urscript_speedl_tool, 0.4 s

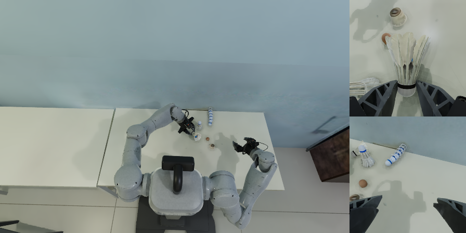R 457 1112 496, -24 58 78, 95 -2 31, 79. L 156 1205 604, 56 79 -24, -68 28 -68, 23. Camera 1245, 2 85 52, 100 -2 0

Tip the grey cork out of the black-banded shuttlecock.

speedl(in_tool([0.000, 0.000, 0.000, 0.00, 0.00, 0.00]), a=5) # right
rq_move(0) # right
speedl(in_tool([0.048, 0.005, 0.031, 0.20, -0.08, 0.07]), a=5) # left
rq_move(215) # left
